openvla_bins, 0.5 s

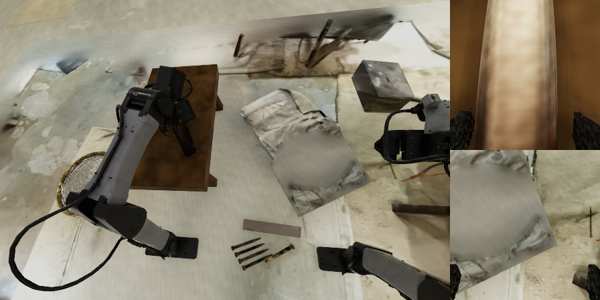R 434 -10 456, 12 -2 99, 99 1 -12, 94. L -166 -111 642, -10 -5 99, 90 -43 7, 75. Camera 765, -13 -43 -89

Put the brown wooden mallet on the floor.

128 128 128 128 128 128 255 128 128 128 128 128 128 200
